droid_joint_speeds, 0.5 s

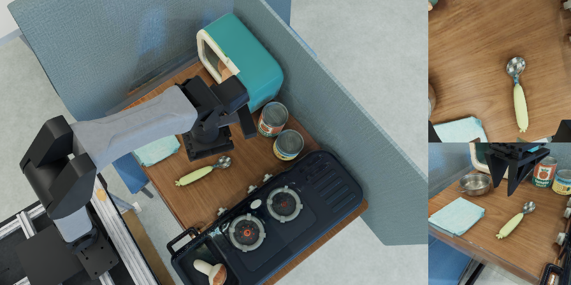R joints 0 108 82 -63 3 20, 315 6 93, 4 -5 -100, -34 -94 4, 43. Camera 226 -214 889, 17 24 -95, 81 -59 0

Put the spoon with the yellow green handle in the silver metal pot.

[-0.11, 0.04, 0.00, -0.03, -0.03, -0.25, 0.39]
